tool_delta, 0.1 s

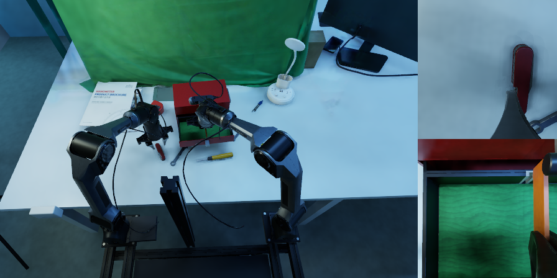R -13 786 572, -5 91 41, 99 -1 13, 4. L -211 850 516, 0 100 1, 90 0 43, 41. Camera 914, 0 84 54, 100 0 0

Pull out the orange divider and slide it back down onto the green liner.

R498500504500500500496 L500500500500500500501
